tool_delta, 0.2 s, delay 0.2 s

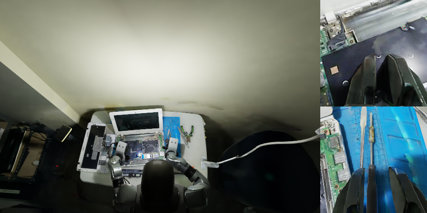R 50 1149 266, 1 74 67, 97 16 -19, 24. L -218 1163 263, 28 64 72, 94 0 -35, 12. Camera 1187, -1 91 42, 100 1 0

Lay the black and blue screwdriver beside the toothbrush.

R500498499500501499499 L497501504500499499499
